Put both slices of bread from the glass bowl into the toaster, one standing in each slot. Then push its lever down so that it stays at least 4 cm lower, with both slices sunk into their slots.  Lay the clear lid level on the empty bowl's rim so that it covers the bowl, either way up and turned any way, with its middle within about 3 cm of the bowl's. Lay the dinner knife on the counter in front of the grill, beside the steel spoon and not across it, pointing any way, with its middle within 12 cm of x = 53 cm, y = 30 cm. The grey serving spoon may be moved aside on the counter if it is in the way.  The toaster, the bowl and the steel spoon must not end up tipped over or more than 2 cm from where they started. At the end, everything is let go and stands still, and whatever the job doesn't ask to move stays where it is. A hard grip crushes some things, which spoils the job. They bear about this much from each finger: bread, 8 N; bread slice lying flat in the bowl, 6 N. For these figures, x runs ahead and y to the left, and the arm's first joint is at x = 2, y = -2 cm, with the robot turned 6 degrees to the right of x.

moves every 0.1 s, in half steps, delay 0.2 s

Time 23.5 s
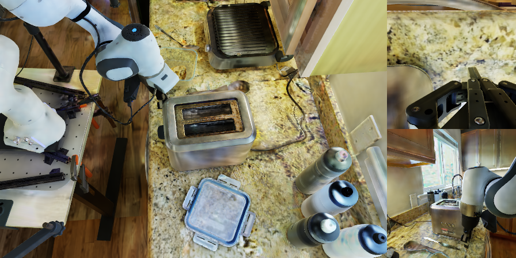C563 R476710384515599499494502600000e380571372

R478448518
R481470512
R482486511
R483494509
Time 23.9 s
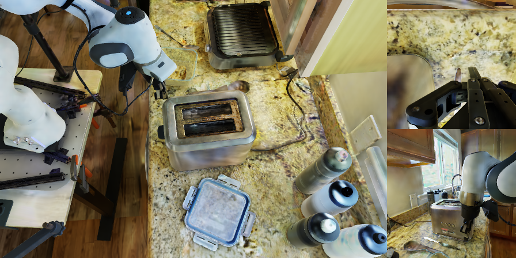C563 R475701386515599498494502600000e372569372

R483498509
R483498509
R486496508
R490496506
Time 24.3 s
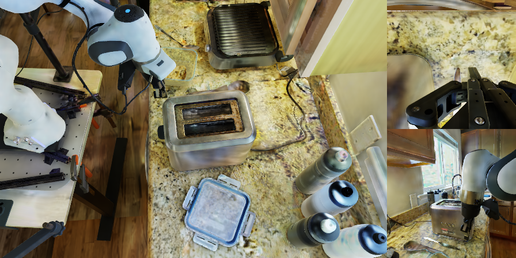C563 R473701387514599500494501600000e370569372

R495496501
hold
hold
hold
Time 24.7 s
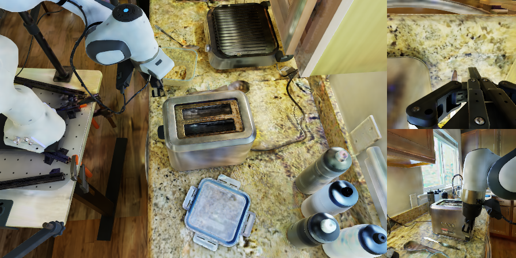C563 R472700387514599500493501600000e369569372

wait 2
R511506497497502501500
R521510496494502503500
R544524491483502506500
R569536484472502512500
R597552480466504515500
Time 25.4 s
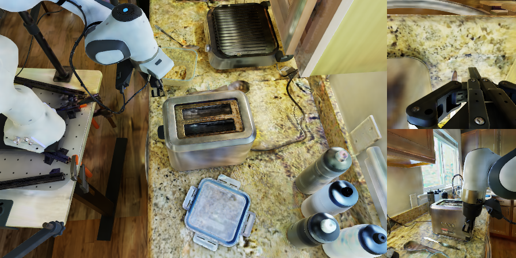C563 R473700387513599498492503600000e371569372

R617566477462506517500
R619576478466506515500
R615582481471506514500
R593578487481504510500
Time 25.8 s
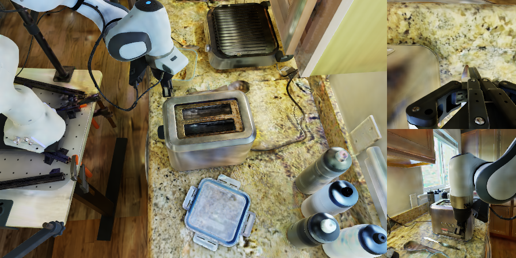C563 R484706383505598480492521597000e387573374

R575572490487504506500
R553556492490504501500
R539544492493504500500
R527532493494502499500
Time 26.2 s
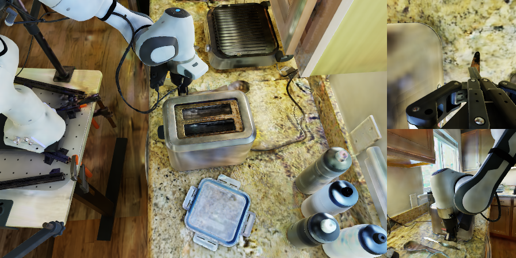C563 R492714382501597475491525597000e399578374

R523524492495502497500
R520518493495502497500
R520514493495502497500
R519514495495502497500
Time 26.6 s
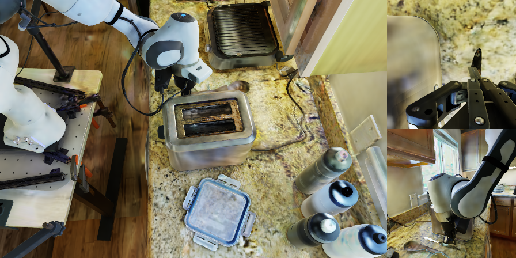C563 R493717382500597475492525596000e403580375

R519514495495502497500
R519516495495502497500
R515514497
R512512500
R507506500
